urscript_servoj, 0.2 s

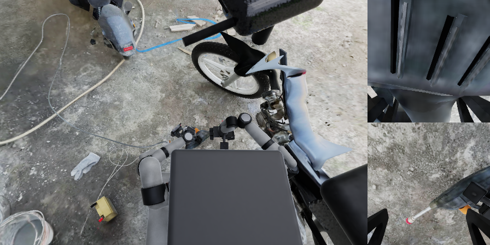R joints -28 63 -28 -125 -25 -53 -92, 358 -172 290, -1 0 -100, 0 100 0, 89. L joints -20 14 -53 -88 -80 28 -91, 451 43 92, 9 27 -96, -91 42 3, 63. Camera -151 46 1407, 48 0 -88, 0 -100 0
servoj([-0.4819, 1.1005, -0.4955, -2.1749, -0.4449, -0.9290, -1.6032]) # right
rq_move(2) # right
servoj([-0.3488, 0.2494, -0.9324, -1.5319, -1.4028, 0.4820, -1.5875]) # left
rq_move(76) # left

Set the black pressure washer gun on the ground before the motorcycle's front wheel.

servoj([-0.3491, 0.0699, -0.9402, -1.3627, -1.4512, 0.5863, -1.5729]) # left
rq_move(191) # left
